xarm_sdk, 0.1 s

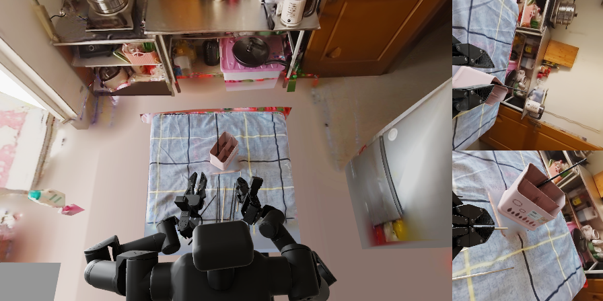R 413 -95 92, 74 15 -65, -10 -94 -34, 3. L 410 99 213, 97 -16 -19, -10 -95 28, 30. Camera 38 -23 1377, 39 0 -92, -3 -100 -1
right.set_servo_cartesian([413.2, -95.1, 92.5, -152.5, -42.8, -25.8])
right.set_gripper_position(26)
left.set_servo_cartesian([410.0, 99.3, 212.7, 123.2, -70.1, 49.0])
left.set_gripper_position(240)

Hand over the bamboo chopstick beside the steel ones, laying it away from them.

right.set_servo_cartesian([409.8, -73.2, 94.2, -147.1, -42.7, -26.5])
right.set_gripper_position(0)
left.set_servo_cartesian([389.2, 91.0, 192.3, 127.8, -65.5, 42.8])
left.set_gripper_position(253)
